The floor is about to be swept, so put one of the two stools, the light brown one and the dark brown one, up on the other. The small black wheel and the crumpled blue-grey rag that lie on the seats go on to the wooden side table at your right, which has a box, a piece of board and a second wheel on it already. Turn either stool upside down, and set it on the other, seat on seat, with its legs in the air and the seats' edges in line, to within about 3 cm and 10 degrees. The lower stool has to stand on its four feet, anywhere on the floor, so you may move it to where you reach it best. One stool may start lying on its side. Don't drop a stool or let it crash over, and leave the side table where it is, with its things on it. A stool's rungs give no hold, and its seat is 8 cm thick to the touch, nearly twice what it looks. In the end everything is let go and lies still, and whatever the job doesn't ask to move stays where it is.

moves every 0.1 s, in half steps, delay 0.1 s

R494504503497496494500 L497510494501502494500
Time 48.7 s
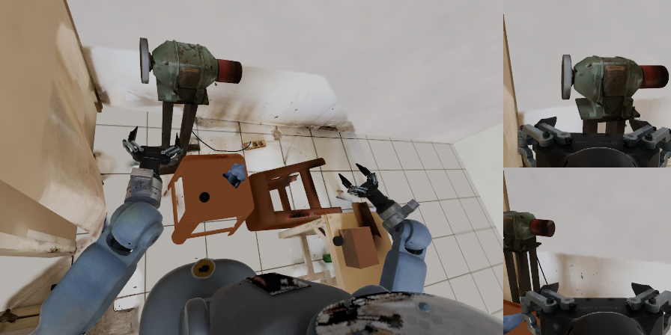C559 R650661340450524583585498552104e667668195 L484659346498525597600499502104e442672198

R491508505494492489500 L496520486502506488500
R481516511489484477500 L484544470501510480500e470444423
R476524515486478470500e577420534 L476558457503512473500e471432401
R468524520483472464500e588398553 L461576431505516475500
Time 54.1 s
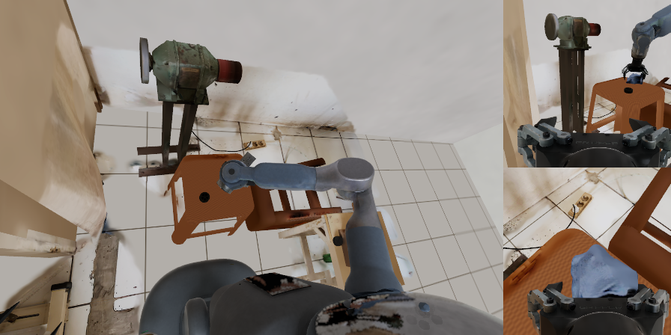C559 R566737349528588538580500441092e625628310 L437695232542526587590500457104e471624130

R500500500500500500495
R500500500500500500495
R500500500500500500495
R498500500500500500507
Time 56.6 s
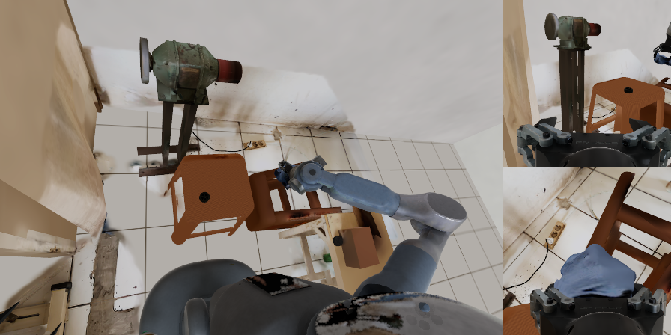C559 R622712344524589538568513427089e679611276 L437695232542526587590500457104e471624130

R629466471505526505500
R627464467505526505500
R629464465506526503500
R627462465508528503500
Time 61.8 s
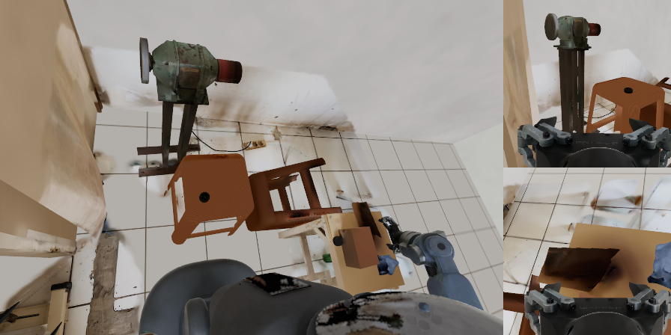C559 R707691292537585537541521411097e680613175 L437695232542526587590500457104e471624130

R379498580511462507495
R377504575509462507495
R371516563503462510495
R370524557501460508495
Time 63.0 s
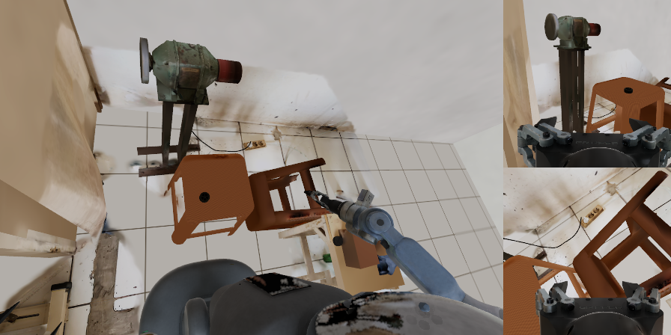C559 R628704321480585549591534478078e694612215 L437695232542526587590500457104e471624130

R366532491498450498500
R365530487500448498500
R371528487502448498500
R377528484503448496500
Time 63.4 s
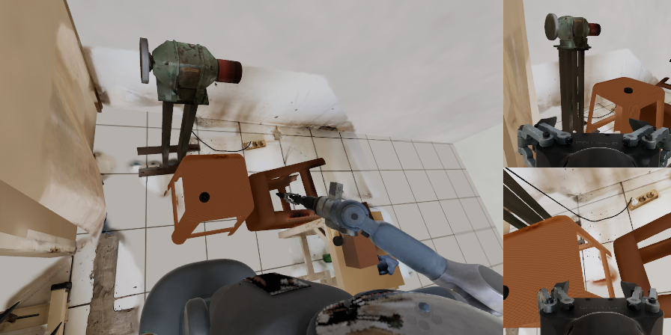C559 R600709319465585540594533513076e694611240 L437695232542526587590500457104e471624130

R383526483505448493500
R387524481505448493500
R393524484507450493500
R397524487511450491500e435484621
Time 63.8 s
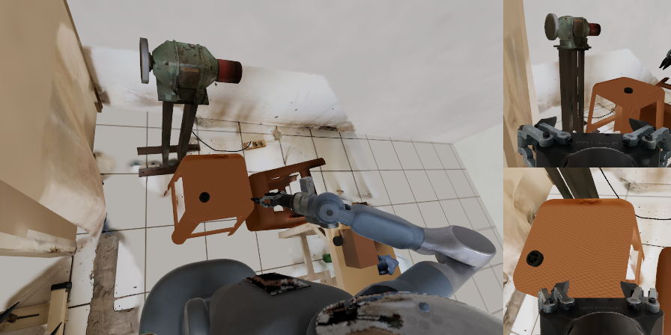C559 R576714317455585529583526550076e685610265 L437695232542526587590500457104e471624130

R401522487513450490500e423480619
R406518494513452488500
R411518498514454486500
R413516501517454488500
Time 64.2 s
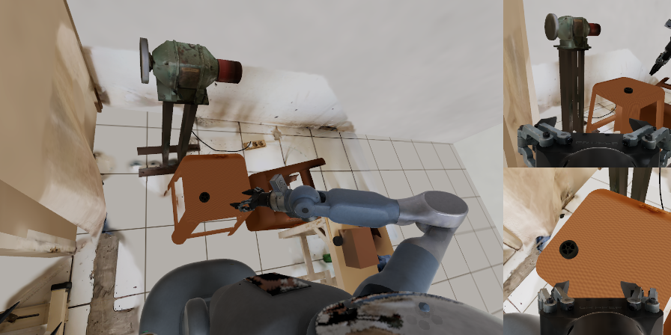C559 R556718315454586521561514578076e669608287 L437695232542526587590500457104e471624130

R425512500515460488500
R440510504513466488500e413470560
R458506503509476493500e429464544
R477504509509484493500
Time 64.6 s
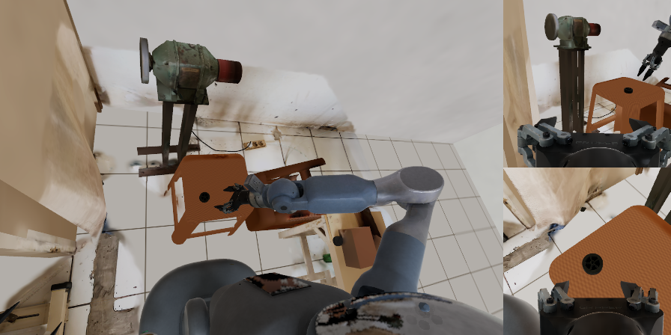C559 R542720315455588517539503592076e654605300 L437695232542526587590500457104e471624130

R490504503503492496500
R496502501
hold
hold
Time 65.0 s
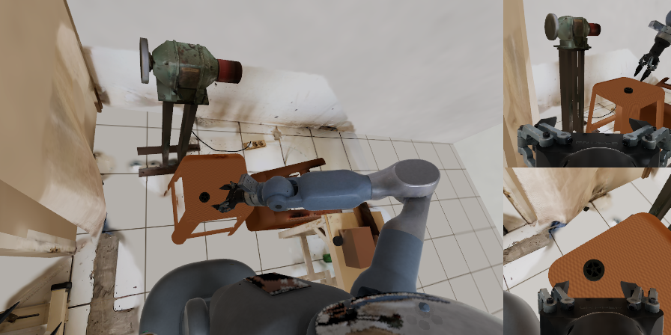C559 R541720315456588516536501593076e649603302 L437695232542526587590500457104e471624130

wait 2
R491518505
R477536509
R467558510
R464568515e437534528
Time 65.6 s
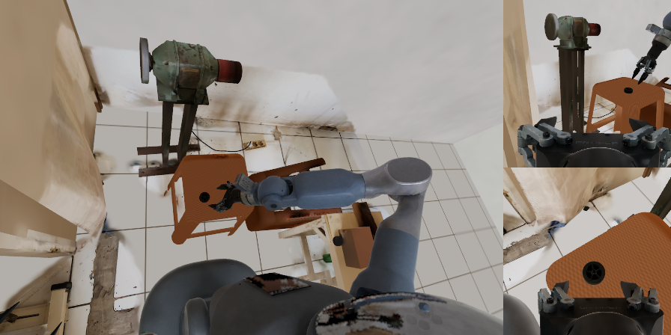C559 R537726316456588516536501593076e644606305 L437695232542526587590500457104e471624130

R472556514e447524523
R485542510
R495522505500502500460
R498508498500500500460
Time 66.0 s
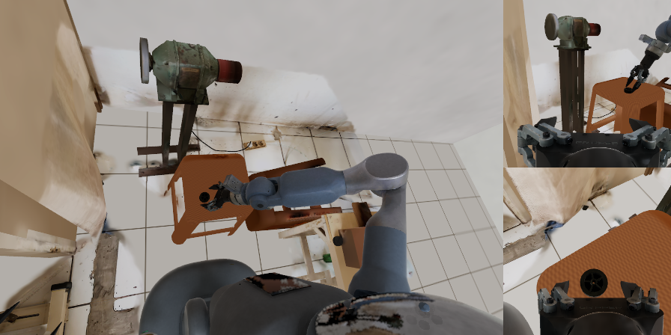C559 R533735319456588517536500593065e637610308 L437695232542526587590500457104e471624130

R498502498500500500460
R500502498500500500460
R500502498500500500461
R500502498500500500461
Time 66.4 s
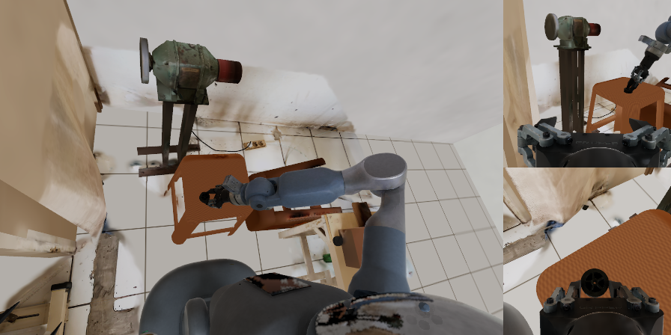C559 R533735319456588517536500593040e637610308 L437695232542526587590500457104e471624130

R500502500500500500461
R500476498
R500452498
R496434503
R497432504
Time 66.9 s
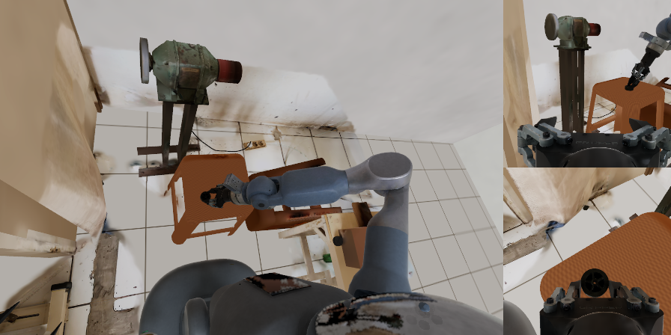C559 R533728318457589516536500593040e638607308 L437695232542526587590500457104e471624130

R498456502e503462496
R498482500e496478499
hold
R499498496
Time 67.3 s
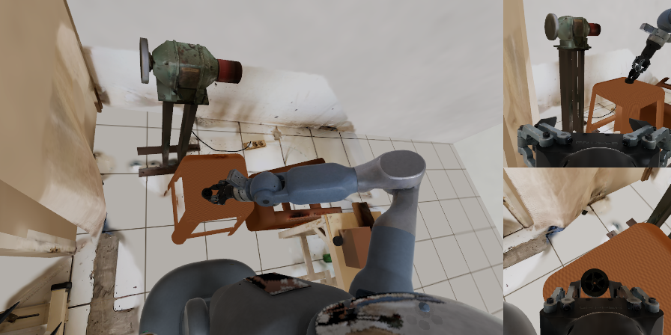C559 R533723319456588517536500593040e639602307 L437695232542526587590500457104e471624130

R498496498
hold
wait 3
R511496492496502503490
R522494487491504507490
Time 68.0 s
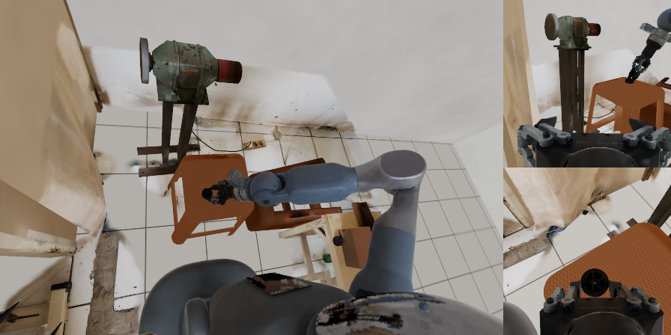C559 R533722318456588516536501593040e642601305 L437695232542526587590500457104e471624130

R547488478483508512490
R567482469478510517490
R591474456473512522490
R608468448471516526490e639494391
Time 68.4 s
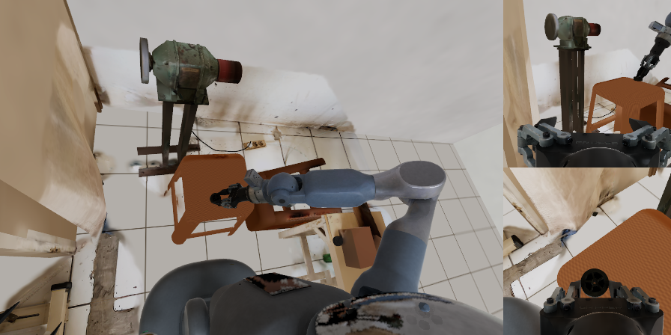C559 R546718311445583505541521589040e659601293 L437695232542526587590500457104e471624130

R620468444473518528490
R621470442477518527490
R624478443483518524490
R626484443487520522490
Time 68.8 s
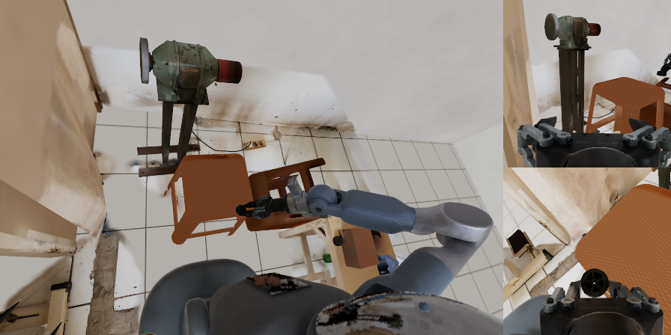C559 R570712299430571500544543579040e685606261 L437695232542526587590500457104e471624130

R625494441490522517490
R623498441494522515490
R619498440495524509490
R624498445496526501490
